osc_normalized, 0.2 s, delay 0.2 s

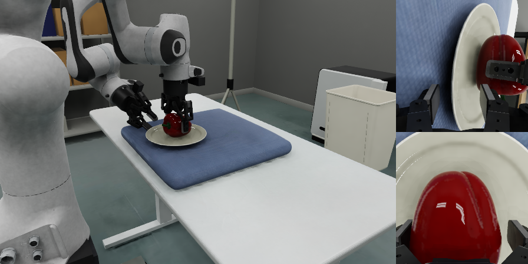R 405 -1 88, -1 -1 -100, 10 -99 1, 85. L 358 101 80, 37 -80 -47, 20 -42 88, 40. Camera 8 -799 436, 47 79 -38, 86 -51 0

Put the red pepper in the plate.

[0.002, 0.002, 0.098, 0.000, 0.000, 0.000, -1.00, 0.000, 0.000, 0.000, 0.000, 0.000, 0.000, 0.06]
